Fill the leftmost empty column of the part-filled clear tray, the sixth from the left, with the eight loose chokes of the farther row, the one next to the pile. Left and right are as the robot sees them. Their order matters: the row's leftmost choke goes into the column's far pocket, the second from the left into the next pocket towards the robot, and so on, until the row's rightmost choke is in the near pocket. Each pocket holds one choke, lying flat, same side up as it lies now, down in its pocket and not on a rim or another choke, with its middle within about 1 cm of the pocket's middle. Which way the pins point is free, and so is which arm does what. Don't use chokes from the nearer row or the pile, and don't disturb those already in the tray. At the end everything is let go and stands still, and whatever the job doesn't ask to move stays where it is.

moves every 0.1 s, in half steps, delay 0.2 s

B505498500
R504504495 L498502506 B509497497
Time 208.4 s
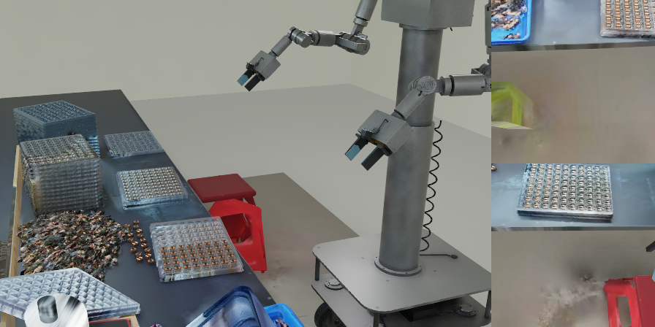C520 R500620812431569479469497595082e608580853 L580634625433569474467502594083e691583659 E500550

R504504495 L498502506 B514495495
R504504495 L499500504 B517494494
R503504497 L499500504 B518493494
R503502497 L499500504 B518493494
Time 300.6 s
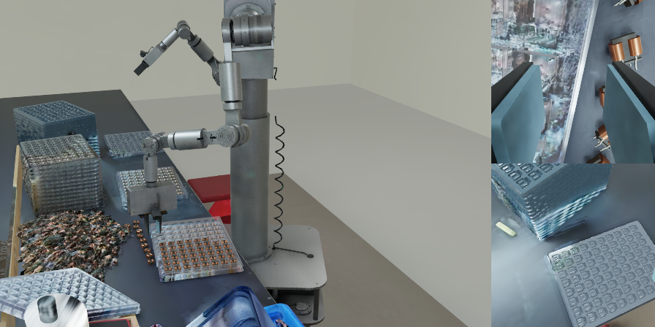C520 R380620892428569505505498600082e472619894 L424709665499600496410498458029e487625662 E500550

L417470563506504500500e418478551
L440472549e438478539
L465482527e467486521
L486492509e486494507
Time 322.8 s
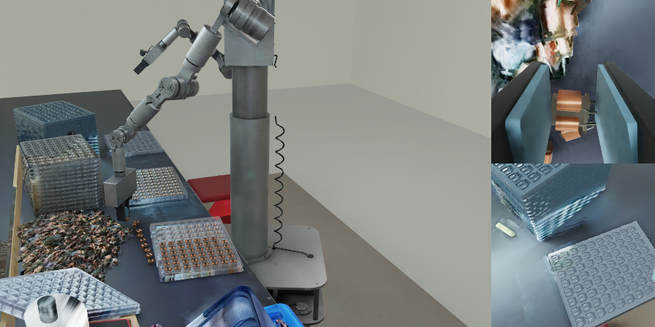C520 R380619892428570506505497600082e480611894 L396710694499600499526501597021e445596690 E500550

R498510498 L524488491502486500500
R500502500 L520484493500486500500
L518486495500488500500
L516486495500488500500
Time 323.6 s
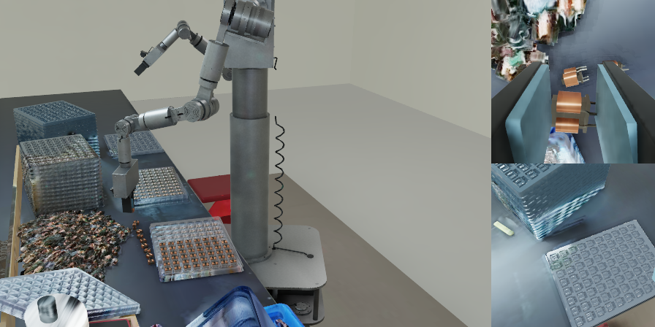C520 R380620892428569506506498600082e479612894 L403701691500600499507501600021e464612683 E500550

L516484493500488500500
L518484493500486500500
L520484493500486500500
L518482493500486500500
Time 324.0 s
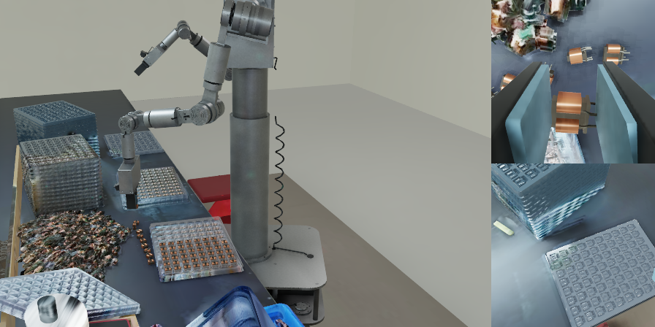C520 R380620892428570506506497600082e479612894 L407698690500600499498501600021e469614682 E500550

L516486495500488500500
L516486495500488502500
L518482493500488500500
L518482493500488500500
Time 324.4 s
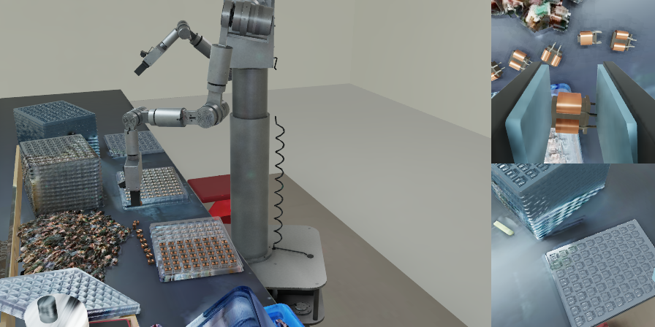C520 R380620892428570506506497600082e479612894 L410694688500600499488501599021e473616682 E500550

L518482493500486500500
L518486495502488500500
L508494498
hold
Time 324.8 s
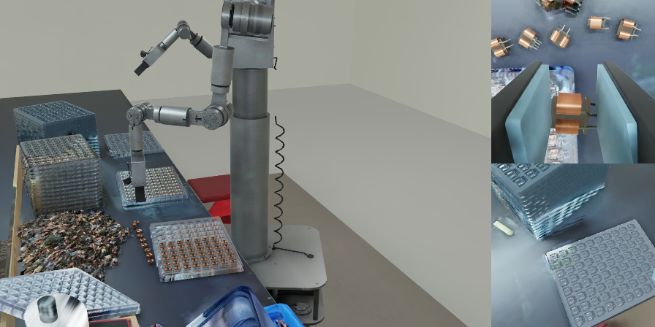C520 R380620893428570506506497600082e479612894 L414690686500600499478501598021e477617682 E500550

hold
hold
L508508494498498500500e508502496
L529524477496496500500e531508481
L562544455496492500500e564512463
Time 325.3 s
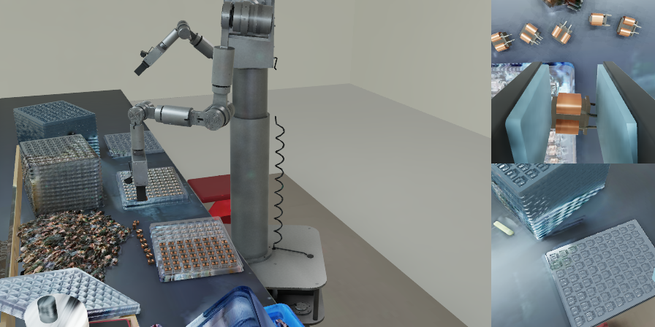C520 R380620893428570506506497600082e479612894 L415690686500600499477501597021e480618682 E500550

L595560436494490502500e596512446
L619562431494490502500e617504435
L639556430494492500500e627490426
L651546435496494498500e631474422
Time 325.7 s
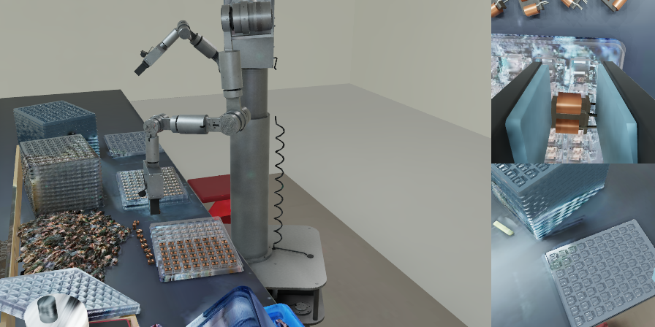C520 R380620893428569506506497600082e479612894 L426697678498600496471503596021e491620675 E500550

L654532447e623458424
L652518457502500496500e615446427
L637506476504500496500e595440436
L614498487506500496500e574444447
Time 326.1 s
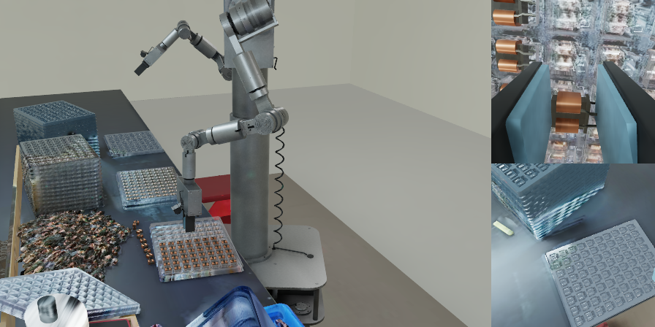C520 R380620893428569506506497600082e479612894 L460707664497600494466504594021e520613658 E500550

L592496494506500496500e552454460
L556496498e529472477
L522500499e510490492
L504502500
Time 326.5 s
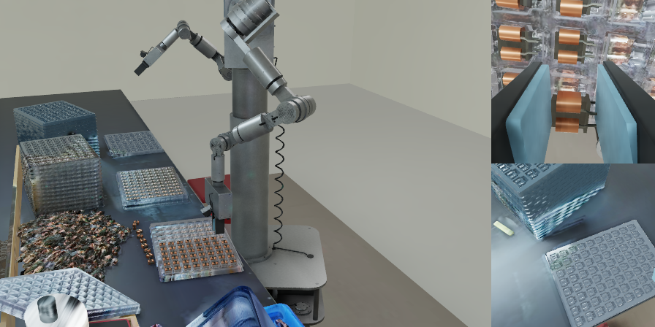C520 R380620892428569506506497600082e479612894 L480707662499600498466501594021e535603648 E500550

hold
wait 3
L500504500
L500506500
L500506500
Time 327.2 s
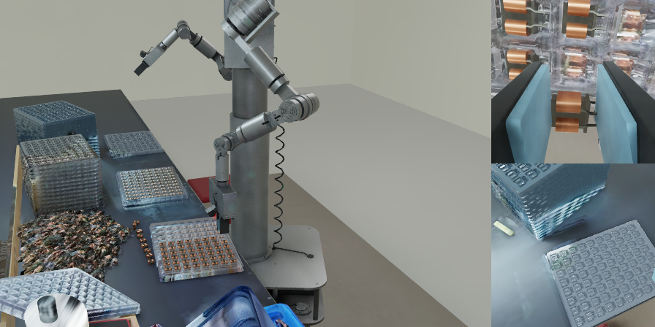C520 R380620892428569506506497600082e479612894 L484707662500600498466502594021e537601647 E500550

L500506500
L500506500
L500506500
hold
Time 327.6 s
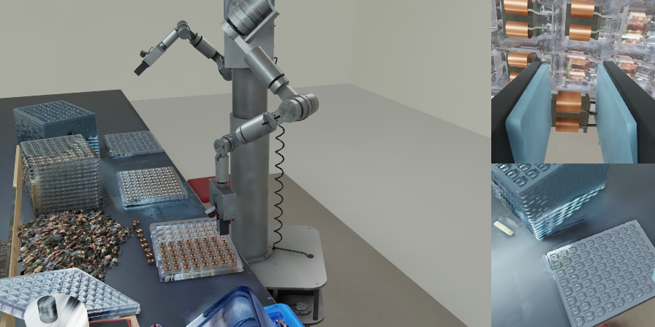C520 R380620892428569506506497600082e479612894 L484708661500600498466502594021e536602647 E500550

hold
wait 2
L490504498502502500500
L478506497502504500500
L486508499
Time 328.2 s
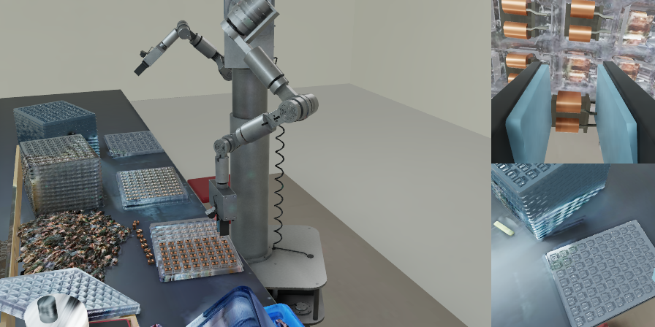C520 R380620892428569506505497600082e479612894 L484708662500600499466501594021e536602647 E500550

L496512500
L500512500
L498510500
L498506500
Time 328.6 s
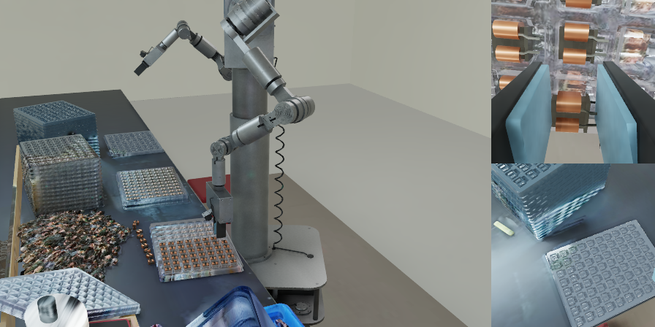C520 R380620892428569506506497600082e479612894 L481710661500600499467501594021e533603646 E500550

L500504500
L500504500500500500514
L500502500500500500510
hold
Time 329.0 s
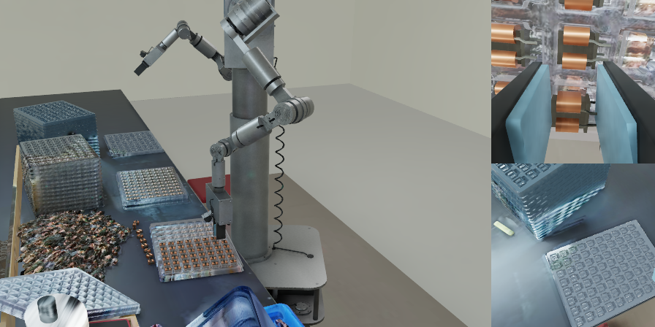C520 R380620892428569506506497600082e479612894 L481711661500600499467501594024e533603646 E500550

hold
hold
hold
hold
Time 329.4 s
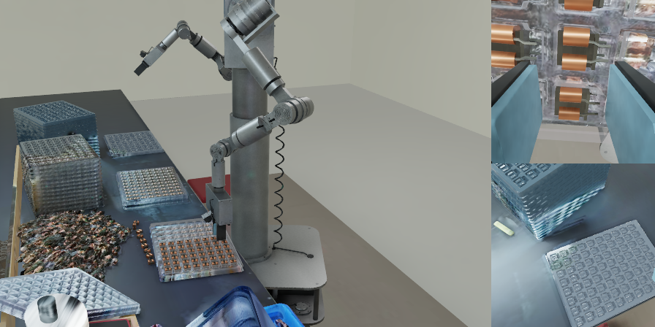C520 R380620892428569506506497600082e479612894 L481711661500600499467501594031e533603646 E500550

L500488500
L502476500
L498474502
L500476500
L500474500
L500474500
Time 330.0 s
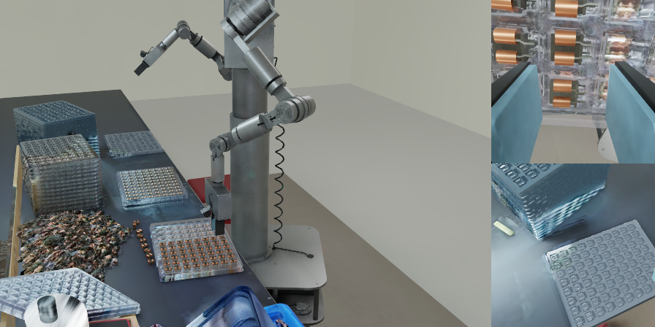C520 R380620892428569506506497600082e479612894 L480707662499600499468500595031e534602645 E500550

L502476498
L500488500
hold
hold
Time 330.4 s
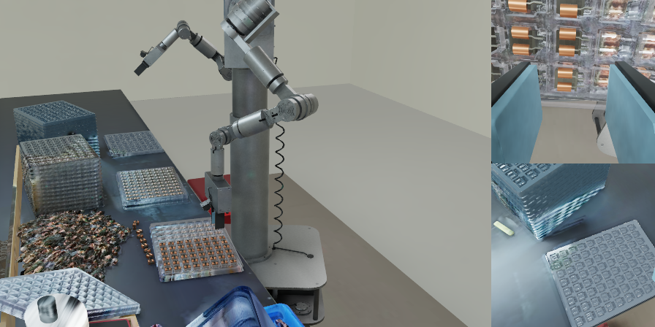C520 R380620892428569506506497600082e479612894 L480701662499600499468500595031e535600644 E500550

hold
L494502498e494506502
L476510497498502500500e482518511
L454520498494502500500e465534524
L428526503494502502500e447546534
